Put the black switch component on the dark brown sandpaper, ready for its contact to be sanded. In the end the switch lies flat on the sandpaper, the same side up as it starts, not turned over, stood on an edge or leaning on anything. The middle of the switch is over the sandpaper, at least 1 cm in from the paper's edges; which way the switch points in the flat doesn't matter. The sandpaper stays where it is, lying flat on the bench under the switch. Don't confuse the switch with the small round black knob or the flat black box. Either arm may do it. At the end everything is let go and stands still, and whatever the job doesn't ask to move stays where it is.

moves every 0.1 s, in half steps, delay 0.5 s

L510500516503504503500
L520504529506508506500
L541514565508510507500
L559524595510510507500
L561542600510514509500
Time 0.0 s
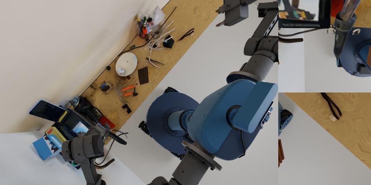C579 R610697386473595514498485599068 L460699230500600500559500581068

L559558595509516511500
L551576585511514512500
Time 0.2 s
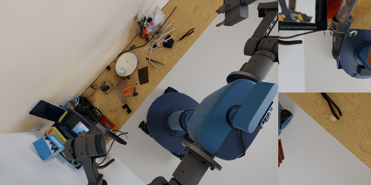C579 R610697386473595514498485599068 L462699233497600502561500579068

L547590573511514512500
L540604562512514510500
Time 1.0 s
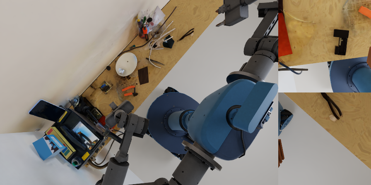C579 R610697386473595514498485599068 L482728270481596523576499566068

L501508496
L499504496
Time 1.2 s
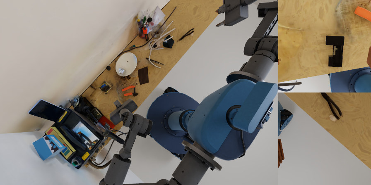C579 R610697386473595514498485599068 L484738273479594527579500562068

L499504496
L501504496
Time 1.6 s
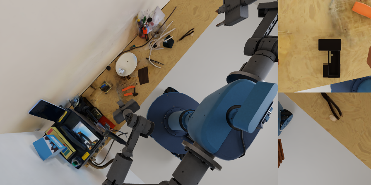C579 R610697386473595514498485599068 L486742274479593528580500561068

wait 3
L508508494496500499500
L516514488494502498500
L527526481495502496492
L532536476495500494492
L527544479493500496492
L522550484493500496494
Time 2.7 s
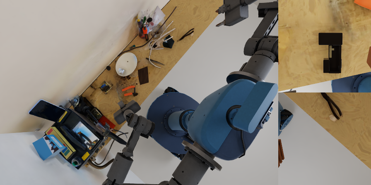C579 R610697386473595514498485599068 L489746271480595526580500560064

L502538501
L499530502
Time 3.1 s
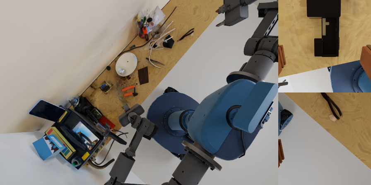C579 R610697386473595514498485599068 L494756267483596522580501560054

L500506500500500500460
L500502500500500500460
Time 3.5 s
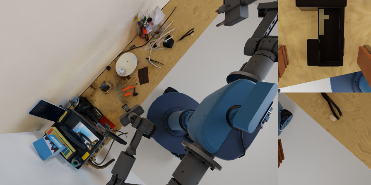C579 R610697386473595514498485599068 L494763268484596521580500560053

L500500500500500500476
L500500500500500500476
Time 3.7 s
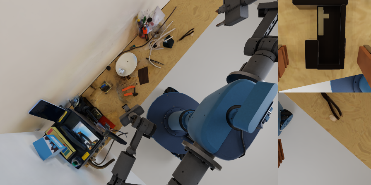C579 R610697386473595514498485599068 L494763268484596521580500560027

hold
hold
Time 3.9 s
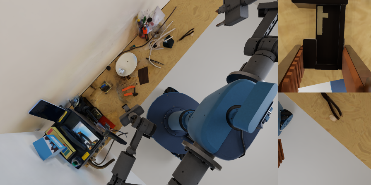C579 R610697386473595514498485599068 L494763268484596521580500560025

hold
hold
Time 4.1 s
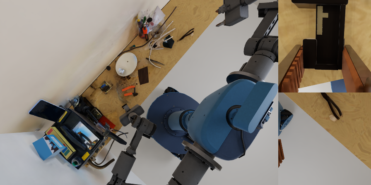C579 R610697386473595514498485599068 L494763268484596522580500560025

L501486502500502500506
L504474507
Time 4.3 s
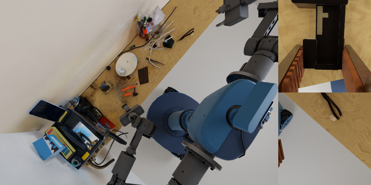C579 R610697386473595514498485599068 L494763268484596522580500560025

L514460536500510500500
L527450561500518500500
L538460583500522500500
L544472597500526500500
L550486603500528500500
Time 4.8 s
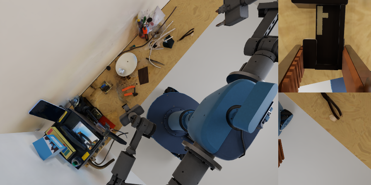C579 R610697386473595514498485599068 L494761268484596522580500559026

L546494604500526500500
L552502604500528500500
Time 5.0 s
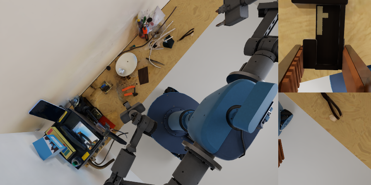C579 R610697386473595514498485599068 L497756275486596522584500554026

L552510604500528500500
L547518587500524500500
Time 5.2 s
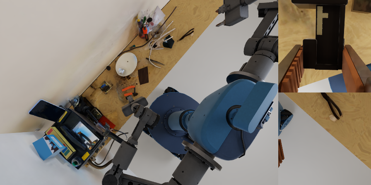C579 R610697386473595514498485599068 L500753282487597523588500548026

L541522577500522500500
L528518551500516500500
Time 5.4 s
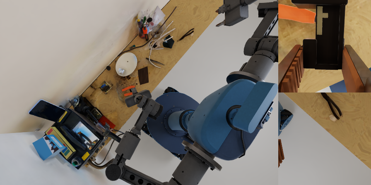C579 R610697386473595514498485599068 L506752296490597524593500536026

L512514529501508498500
L509508513
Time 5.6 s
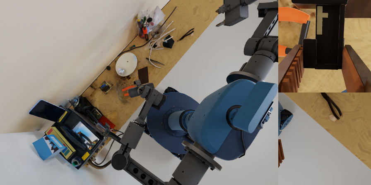C579 R610697386473595514498485599068 L511753308492596525597501525026

hold
hold
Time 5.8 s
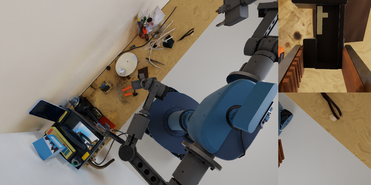C579 R610697386473595514498485599068 L515755316494596526599501516026

hold
L500512500
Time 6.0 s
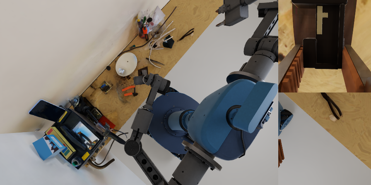C579 R610697386473595514498485599068 L517757319496596526599501513026

L500524500
L500522500
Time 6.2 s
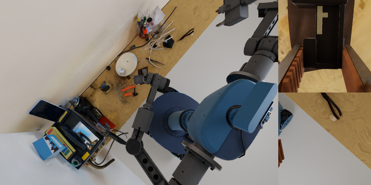C579 R610697386473595514498485599068 L517757320496596526599501512026

L500518500
L500512500
L500508500
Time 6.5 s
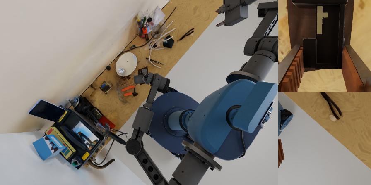C579 R610697386473595514498485599068 L517758320497596526599500512026

hold
hold
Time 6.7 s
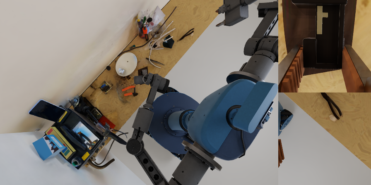C579 R610697386473595514498485599068 L517761320497596526599500512026

hold
hold
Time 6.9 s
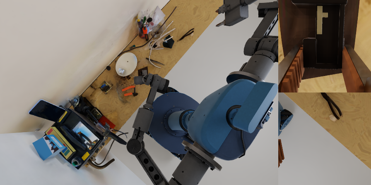C579 R610697386473595514498485599068 L517762320497596526599500512026

L500500500500500500521
L500500500500500500521
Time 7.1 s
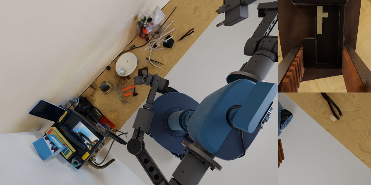C579 R610697386473595514498485599068 L517763320497596526599500512026

L500500500500500500506
hold
hold
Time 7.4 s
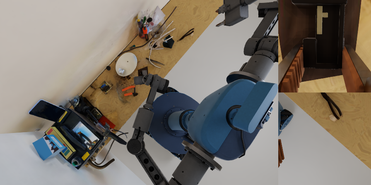C579 R610697386473595514498485599068 L517763320497596526599500512026

hold
L501488498
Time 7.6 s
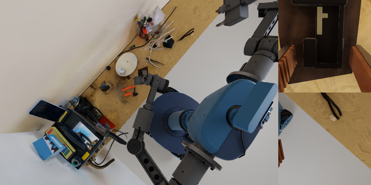C579 R610697386473595514498485599068 L517763320497596526599500512046

L501478498
L499454502500500500507
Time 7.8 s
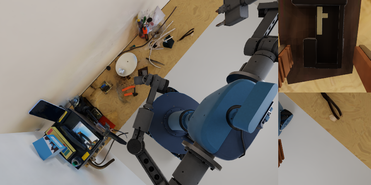C579 R610697386473595514498485599068 L517763320497596526599500512046

L496434505500500500508
L495418517499500502510
L494408527499500502507
L494434525502500501509
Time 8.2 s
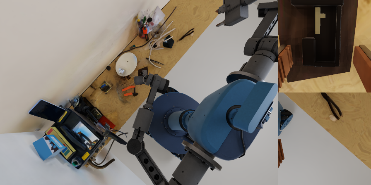C579 R610697386473595514498485599068 L518761320497596526599500512046

L497462518502500499507
L500484508
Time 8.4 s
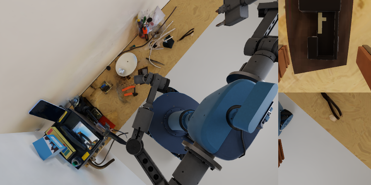C579 R610697386473595514498485599068 L517754320497597526599500512053

L499496502
hold
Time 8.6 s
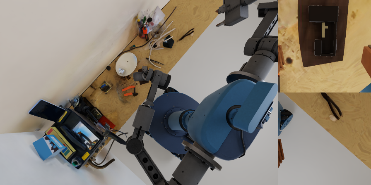C579 R610697386473595514498485599068 L516744323496597525599501512061

hold
hold
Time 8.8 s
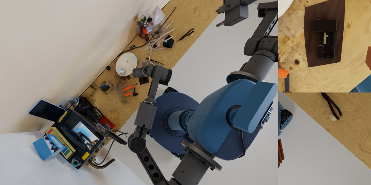C579 R610697386473595514498485599068 L516740325497596526599500512068

hold
hold
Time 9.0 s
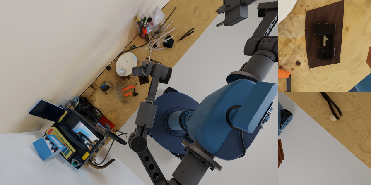C579 R610697386473595514498485599068 L516739325496596527599501512068

hold
hold
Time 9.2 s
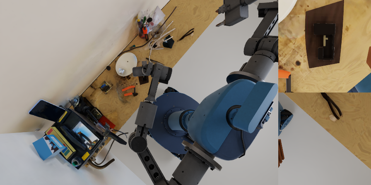C579 R610697386473595514498485599068 L516739325496596527599501512068

hold
hold
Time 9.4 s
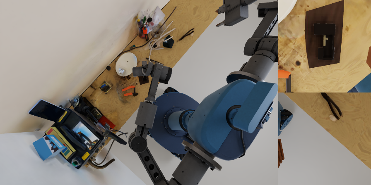C579 R610697386473595514498485599068 L516739325496596527599501512068

hold
hold
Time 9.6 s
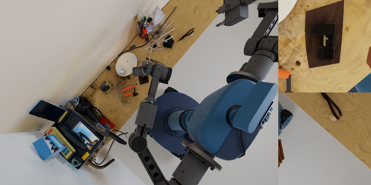C579 R610697386473595514498485599068 L516739325496596527599501512068

hold
hold
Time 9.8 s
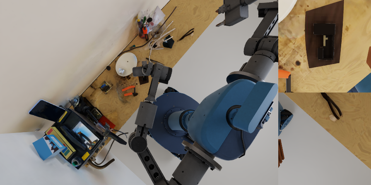C579 R610697386473595514498485599068 L516739325496596527599501512068

done
